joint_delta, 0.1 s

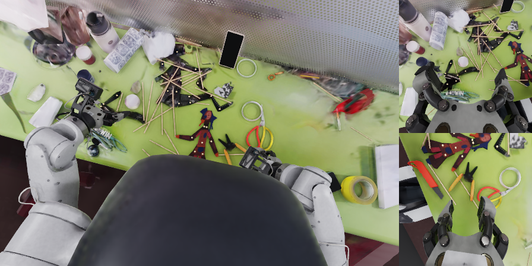R joints -98 -47 84 -129 -52 -43 63, 291 -158 117, 25 53 -81, 95 -30 10, 59. L joints 110 -80 -123 -134 52 -30 -62, 349 353 210, 77 -18 -61, -25 -97 -2, 121. Camera 178 8 960, 18 5 -98, 25 -97 0

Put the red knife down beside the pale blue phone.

R537525432499498497508499
